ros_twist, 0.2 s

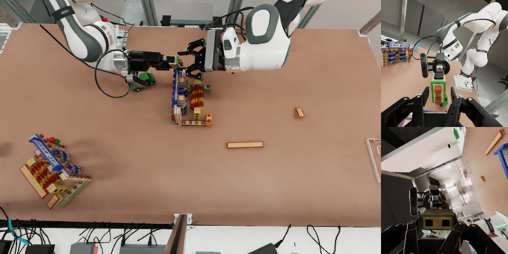R 396 -38 377, 12 99 12, -35 15 -92, 64. L 397 -19 386, -21 -91 -36, -93 7 36, 53. Camera 839 24 935, -32 0 -95, -1 100 0

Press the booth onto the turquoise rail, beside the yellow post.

right_twist: {linear: {x: -0.001, y: 0.001, z: 0.002}, angular: {x: 0.00, y: 0.00, z: 0.00}}
right_gripper: {position: 0.024}
left_twist: {linear: {x: -0.006, y: -0.020, z: -0.008}, angular: {x: 0.00, y: 0.00, z: 0.00}}
left_gripper: {position: 0.054}
